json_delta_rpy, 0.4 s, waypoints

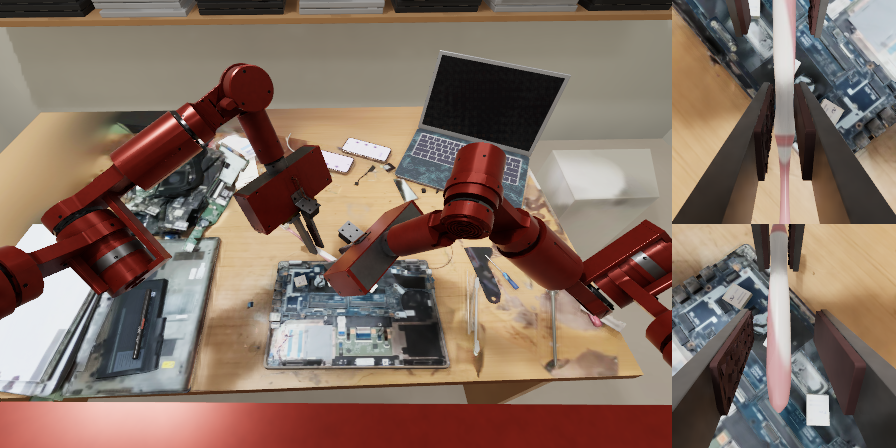R 435 -2 99, 36 44 -82, 77 -64 0, 35. L 467 43 99, -27 -33 -90, -77 63 0, 11. Base. Head 0 52. Camera 113 0 605, 63 0 -78, 0 -100 0

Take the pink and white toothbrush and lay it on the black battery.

{"right": {"position": {"x": -10.7, "y": -19.3, "z": 49.6}, "rotation": {"roll": 0.0, "pitch": -0.7, "yaw": 0.1}}, "left": {"position": {"x": 14.1, "y": 36.3, "z": 31.8}, "rotation": {"roll": 0.1, "pitch": -0.5, "yaw": -3.1}, "grip": 0.00}, "base": {"forward": 0.0, "left": 0.0, "turn_left": -0.1}}
